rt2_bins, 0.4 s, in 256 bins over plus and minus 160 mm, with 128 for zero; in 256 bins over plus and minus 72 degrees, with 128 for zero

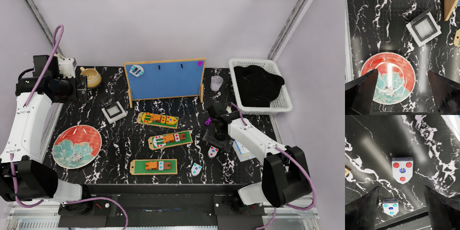R 234 -230 71, 22 -13 -97, -49 -87 1, 65. L 356 340 251, 62 1 -78, 1 -100 0, 77. Camera -124 -21 889, 54 -2 -84, 0 -100 2

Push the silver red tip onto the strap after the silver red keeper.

0 134 128 109 129 126 127 59 128 128 128 128 128 128 19
